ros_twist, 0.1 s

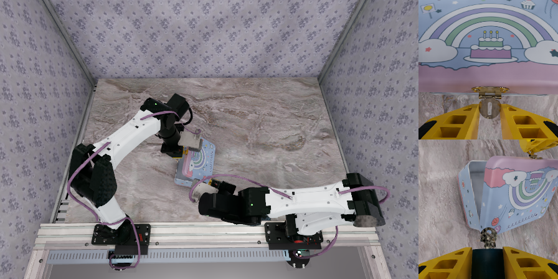R 113 -7 167, 61 41 -68, 79 -38 48, 24. L 262 98 151, -3 -21 -98, -99 12 1, 17. Camera -160 -1 958, 50 -1 -86, -1 -100 0

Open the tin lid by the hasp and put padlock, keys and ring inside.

right_twist: {linear: {x: 0.000, y: 0.000, z: 0.000}, angular: {x: 0.00, y: 0.00, z: 0.00}}
right_gripper: {position: 0.013}
left_twist: {linear: {x: -0.007, y: -0.068, z: 0.023}, angular: {x: 0.14, y: 0.02, z: 0.00}}
left_gripper: {position: 0.015}
